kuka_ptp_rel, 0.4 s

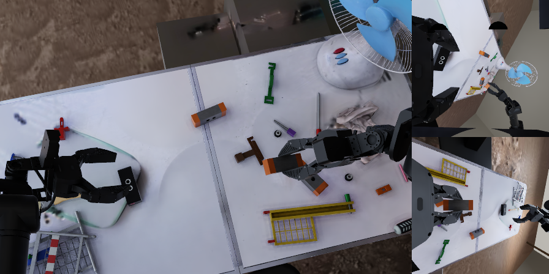R joints 35 -87 -4 -119 -28 7 37, 356 -257 123, 19 55 -81, 98 -11 16, 36. L joints -35 33 -33 -68 21 26 -80, 462 108 113, -10 -88 -47, -89 -13 43, 107. Camera 150 21 1112, 32 -11 -94, -33 -94 0

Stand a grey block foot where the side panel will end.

R: PTP_REL {A1 -7.80, A2 4.00, A3 8.70, A4 0.48, A5 -2.63, A6 -5.78, A7 -5.31}
R: GRIP(0.0)
L: PTP_REL {A1 -0.24, A2 -1.83, A3 2.51, A4 0.82, A5 4.99, A6 8.74, A7 -0.49}
L: GRIP(106.6)
